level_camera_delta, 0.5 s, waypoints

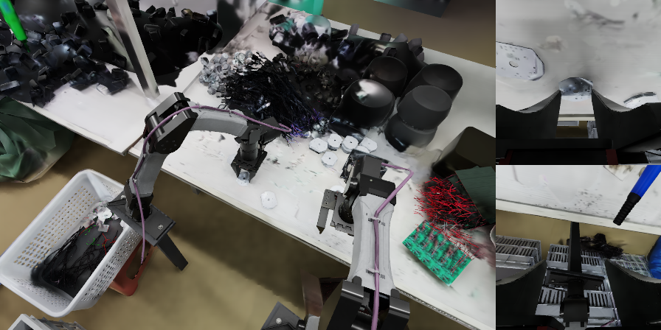R 242 756 253, 4 99 13, 95 0 -32, 86. L -12 895 511, 1 100 0, 90 -1 -44, 44. Camera 908, 0 85 53, 100 0 0

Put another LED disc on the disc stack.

R500500500500500500501 L515462503500488500489
